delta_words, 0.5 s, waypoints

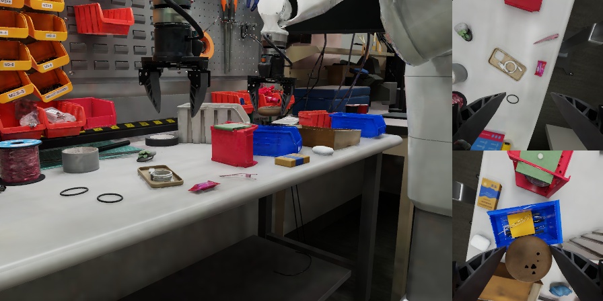R 131 114 1148, -5 100 -4, -89 -3 45, 76. L -102 73 748, 0 100 0, 85 0 -52, 82. Camera 239, 0 20 98, 100 0 0

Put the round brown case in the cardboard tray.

R right 122 down 36 away 152 ccw 13 close 15 L right 0
